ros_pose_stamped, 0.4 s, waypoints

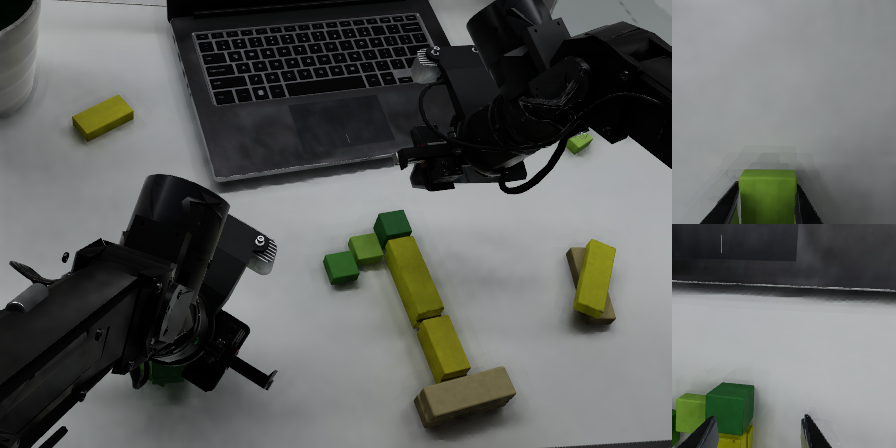R 466 -52 76, 26 22 -94, 30 -94 -14, 42. L 314 173 25, 33 -23 -92, -56 -83 0, 26. Camera -8 200 708, 54 -19 -82, -7 -98 19
right_pose: {position: {x: 0.4661, y: -0.0519, z: 0.0761}, orientation: {x: -0.975, y: -0.138, z: -0.145, w: 0.094}}
right_gripper: {position: 0.0419}
left_pose: {position: {x: 0.3142, y: 0.1732, z: 0.0247}, orientation: {x: 0.937, y: -0.284, z: 0.195, w: 0.061}}
left_gripper: {position: 0.0264}

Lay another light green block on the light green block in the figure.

right_pose: {position: {x: 0.5529, y: -0.1746, z: 0.0831}, orientation: {x: -0.928, y: -0.251, z: -0.258, w: 0.092}}
right_gripper: {position: 0.0415}
left_pose: {position: {x: 0.3719, y: 0.0896, z: 0.0662}, orientation: {x: 0.865, y: -0.453, z: 0.192, w: 0.096}}
left_gripper: {position: 0.0157}
